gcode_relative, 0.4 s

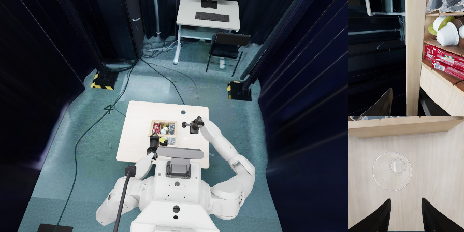R 513 -109 150, 0 24 -97, 100 -4 -1, 39. L 441 175 199, 91 3 -42, -42 -2 -91, 32. Camera -16 20 1446, 45 2 -89, 7 -100 2

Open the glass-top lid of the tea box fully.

T1 G91 G1 X-1.2 Y-2.2 Z-1.3 A-0.2 B0.2 C0.1 S39.6
T2 G91 G1 X33.2 Y2.1 Z33.6 A-0.2 B10.2 C0.1 S31.5
